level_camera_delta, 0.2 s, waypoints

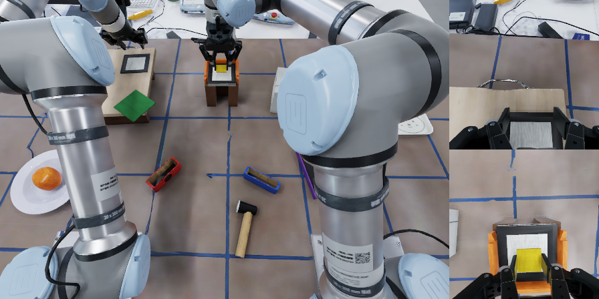R -19 569 656, 0 100 -1, -100 0 0, 35. L -348 568 768, -3 88 47, 100 0 6, 62. Camera 725, -1 87 49, 100 1 0

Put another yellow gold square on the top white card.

R501520501500500500465 L500501500500500500499
